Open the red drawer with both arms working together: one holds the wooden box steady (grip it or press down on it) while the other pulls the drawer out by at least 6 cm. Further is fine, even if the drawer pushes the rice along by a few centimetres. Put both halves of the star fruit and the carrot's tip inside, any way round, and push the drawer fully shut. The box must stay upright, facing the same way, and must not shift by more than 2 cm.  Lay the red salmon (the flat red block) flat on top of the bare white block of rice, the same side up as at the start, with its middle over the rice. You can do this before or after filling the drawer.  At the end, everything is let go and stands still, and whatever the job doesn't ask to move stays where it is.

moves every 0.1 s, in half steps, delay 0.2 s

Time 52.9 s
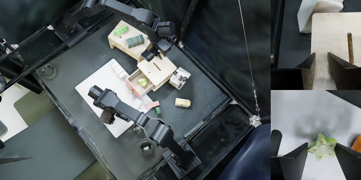C574 R473761294500600500411500545042 L539739357538586465426505433021

R500498500500500500494 L498510499
R503500500500500500494 L498510499
R506482505500502500494 L498510499
R512464511500502500504 L498510499
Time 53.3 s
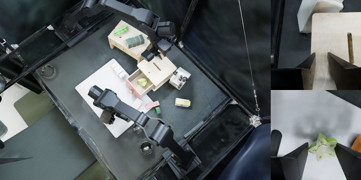C574 R473761294500600500411500545042 L539739357538586465426505433021

R530446532504512498500 L498510499
R549442548507520498500 L498510499
R558440558507524498500 L498510499
R561440558507524498500 L498510499
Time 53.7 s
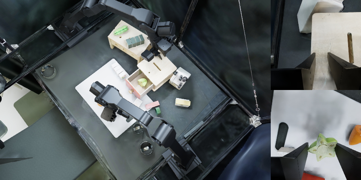C574 R477754298501600501413500550042 L539739357538586465426505433021

R562440557507524498500 L498510499
R561440558507524498500 L498510499
R558440558507524498500 L498510499
R559442557507524498500 L498510499
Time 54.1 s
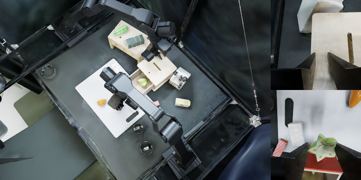C574 R489742310503600505423499563042 L539739357538586465426505433021

R550454546504520498500 L498510499
R539462537504516498500 L498512499
R520480520501508498500 L498510499
R506494508 L498510499
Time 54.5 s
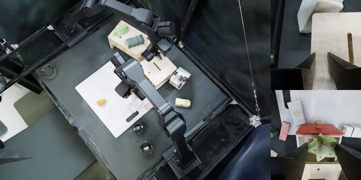C574 R499731320505600509433497574042 L539739357538586465426505433021

L498510499
L498510499
L498510499
L498510499
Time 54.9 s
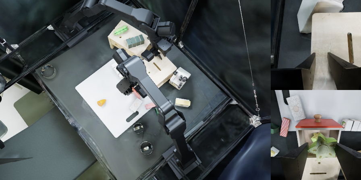C574 R501730322506599509435497576042 L539739357538586465426505433021

L498510499
L498510499
R506506505499500502500 L498510499
R512512513495500503500 L498510499
R515516516493500505500 L498510499
R515516516493500505500 L498510499
R515518513490500505500 L498510499
R514520515490500505500 L498510499
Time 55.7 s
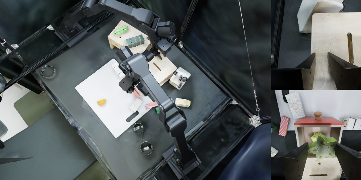C574 R503732324504600506435498576042 L539739357538586465426505433021

R511522512493500505500 L498510499
R508524509 L498510499
R503526505 L498510499
R503528503 L498510499
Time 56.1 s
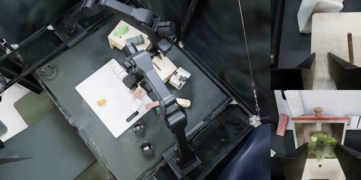C574 R506736327500600501436500576042 L539739357538586465426505433021

R502528501 L498510499
R499526502 L498510499
R497526500 L498510499
R498528499 L498512499
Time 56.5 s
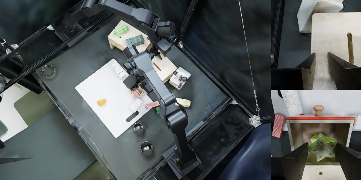C574 R506741327500600500435500576042 L539739357538586465426505433021

R497530497 L498510499
R496526499 L498510499
R496526499 L498510499
R497528497 L498510499
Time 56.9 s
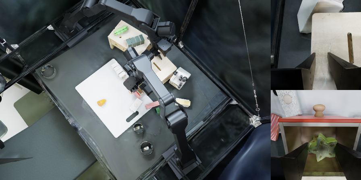C574 R506747327500600500435500576042 L539739357538586465426505433021

R497530497 L498510499
R495528496 L498512499
R497526497 L498510499
R498524499 L498510499
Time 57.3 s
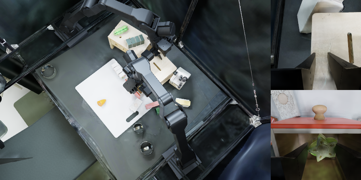C574 R505752327500600500435500576042 L539739357538586465426505433021

R498520499 L498510499
R498516499 L498510499
R498508499498500499517 L498510499
R498504499498500499517 L498510499
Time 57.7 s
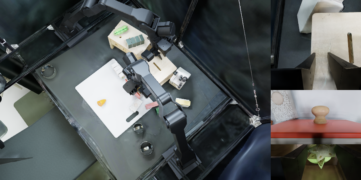C574 R505756326500600500435500576042 L539739357538586465426505433021

R500500500500500500511 L498510499
L498510499
L498510499
L498510499
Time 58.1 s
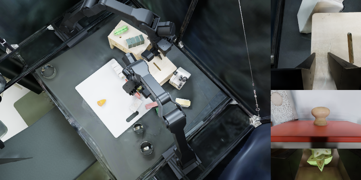C574 R505757326501600500435500576058 L539739357538586465426505433021

L498510499
L498510499
R500482497 L498510499
R498462496 L498510499
R496444499 L498510499
R498438496 L498510499
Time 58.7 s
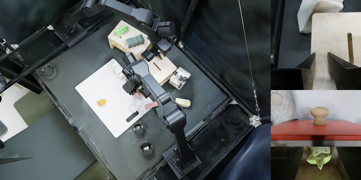C574 R505755326500600500435500576057 L539739357538586465426505433021

R498434496504502498500 L498510499
R498432496508502497500 L498510499
R497438497514500493495 L498510499
R498446499516500490495 L498510499
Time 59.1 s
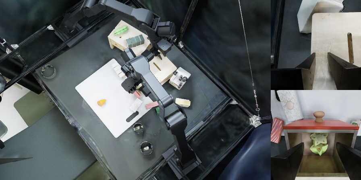C574 R504743325501600501435500576057 L539739357538586465426505433021

R498470499511500494500 L498510499
R500490500 L498510499
L498510499
L498510499
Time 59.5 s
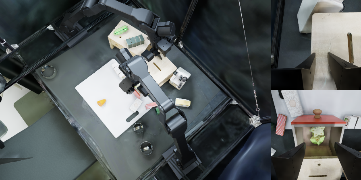C574 R504734325506599510435497576052 L539739357538586465426505433021

L498510499
L498510499
L498510499
L498510499
R470508495499500504500 L498510499
R398530474495496514500 L498512499
R318552444492492527500 L498510499
R277566409484490534500 L498510499
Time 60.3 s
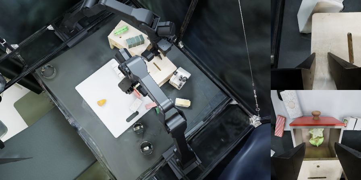C574 R499736324504600509435496576052 L539739357538586465426505433021

R296560393481490531500 L498510499
R362540414486494519500 L498510499
R442516463495498509500 L498510499
R490502496 L498510499
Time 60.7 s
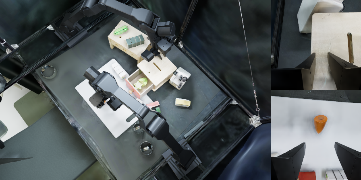C574 R461748306484599499432490573052 L539739357538586465426505433021

R502500504 L498510499
L498510499
L498510499
L498510499
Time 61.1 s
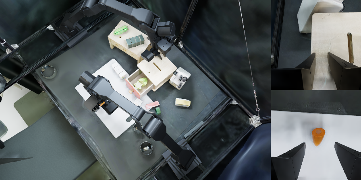C574 R457749304482598498432490573052 L539739357538586465426505433021

L498510499
L498510499
L498510499
R498510499498504499500 L498510499
R496520499497508497500 L498510499
R497526500495510496500 L498510499
R497528500495510496500 L498510499
R496526499497506497500 L498510499
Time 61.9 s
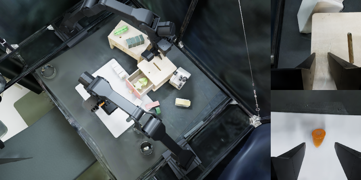C574 R457752304483599497434491575052 L539739357538586465426505433021

R494526500498504499500 L498510499
R497524500 L498512499
R497526500 L498510499
R497526500 L498510499
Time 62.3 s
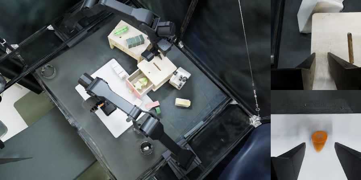C574 R456757304485599496437493577052 L539739357538586465426505433021

R496524499 L498510499
R497522500 L498510499
R497520500 L498510499
R499516502 L498510499
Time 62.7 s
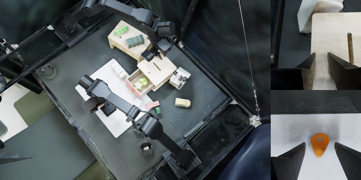C574 R455761304485599496437493578052 L539739357538586465426505433021

R500512500 L498510499
R500506500500500500494 L498510499
R500504500500500500494 L498510499
R500502500500500500488 L498510499
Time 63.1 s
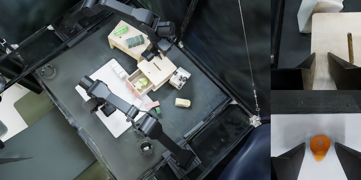C574 R455764304485599496437493578050 L539739357538586465426505433021

R501502498498500499488 L498510499
R501500498498500499488 L498510499
R500500500500500500488 L498510499
R499500502500502500494 L498510499
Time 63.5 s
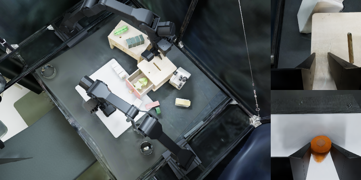C574 R455764304485599496437494578031 L539739357538586465426505433021

R500500500500500500488 L498510499
R500500500500500500488 L498510499
R501502498500500500494 L498510499
R500500500500500500488 L498510499
